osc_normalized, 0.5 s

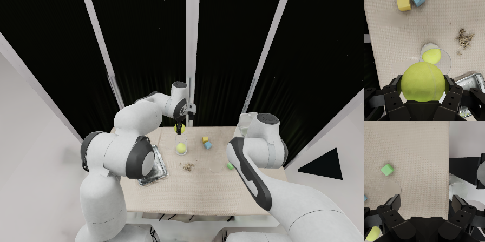R 321 -244 295, -3 0 -100, -100 0 3, 85. L 611 72 216, 1 3 -100, -100 1 -1, 64. Camera -89 10 1057, 67 4 -74, 6 -100 -1

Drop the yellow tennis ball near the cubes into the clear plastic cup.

[0.000, 0.000, 0.000, 0.000, 0.000, 0.000, -1.00, -0.048, -0.049, -0.004, -0.010, 0.001, -0.003, 0.07]
